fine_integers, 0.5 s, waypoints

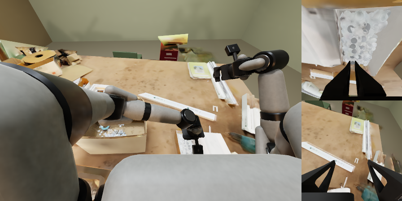R 553 -309 345, 75 -13 -65, 2 -98 21, 89. L 356 -148 70, 16 0 -99, -4 100 -1, 11. Base. Camera 62 58 659, 70 0 -72, 0 -100 0
55282,-30939,34477,26918,1509,12140,8913,35593,-14772,7025,-565,29770,-83,1141,0,0,0

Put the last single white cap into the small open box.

55283,-30943,34452,26926,1507,12167,8912,35448,-14864,6488,-482,29808,-31,2250,-7,9,-4
